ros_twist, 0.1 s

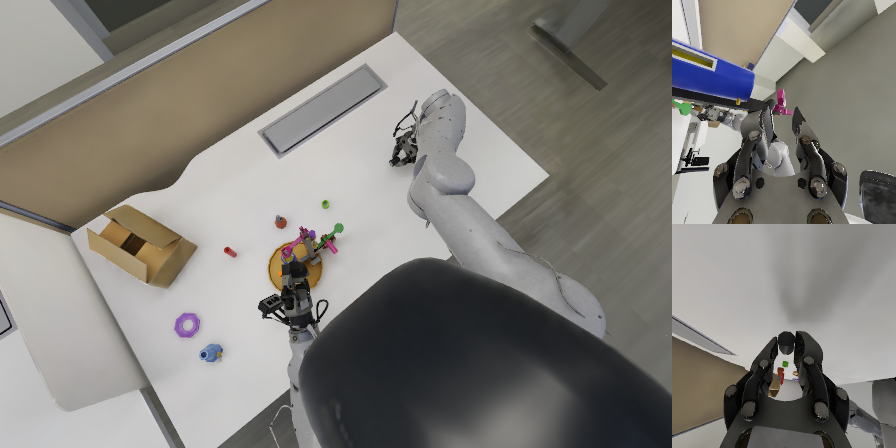R 481 -462 48, 17 28 -95, -99 6 -16, 22. L 365 25 217, 86 -40 31, 0 61 79, 20. Camera 189 17 1007, 24 -18 -95, -61 -79 0

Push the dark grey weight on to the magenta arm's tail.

right_twist: {linear: {x: 0.009, y: -0.056, z: 0.016}, angular: {x: -0.02, y: -0.09, z: -0.12}}
right_gripper: {position: 0.004}
left_twist: {linear: {x: -0.003, y: 0.039, z: -0.001}, angular: {x: 0.10, y: -0.09, z: 0.03}}
left_gripper: {position: 0.021}
